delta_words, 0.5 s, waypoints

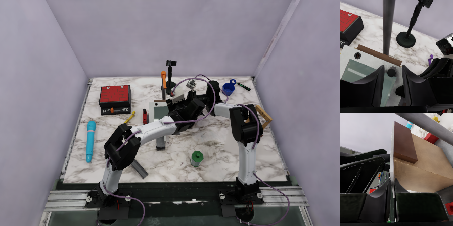R 64 795 561, -99 3 -11, -2 90 44, 5. L 28 754 573, -37 20 91, 90 -16 40, 33. Camera 954, 1 83 56, 100 -2 0

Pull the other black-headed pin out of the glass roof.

R right 0 tipaway 0 close 5 L down 5 tipaway 1 tipright 1 open 1
